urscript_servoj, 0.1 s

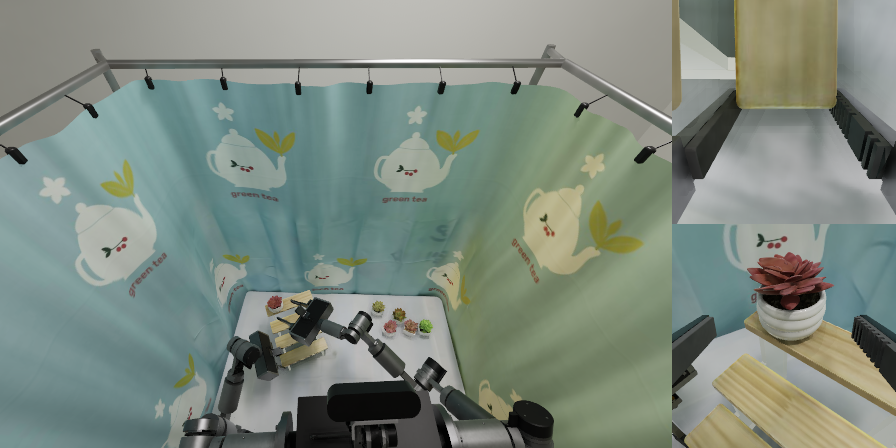R joints 142 -115 -128 -64 24 49 -7, 455 235 235, 53 76 -38, 83 -56 2, 77. L joints -93 -88 109 -131 -22 117 37, 332 272 41, 12 -35 -93, -94 -35 1, 51. Camera -73 70 1250, 70 -3 -72, -5 -100 0
servoj([2.4802, -2.0034, -2.2389, -1.1117, 0.4273, 0.8592, -0.1173]) # right
rq_move(43) # right
servoj([-1.6217, -1.5286, 1.9042, -2.2868, -0.3869, 2.0465, 0.6474]) # left
rq_move(115) # left

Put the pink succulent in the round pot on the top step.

servoj([2.4698, -1.9994, -2.2256, -1.1738, 0.4030, 0.9116, -0.0935]) # right
rq_move(42) # right
rq_move(143) # left
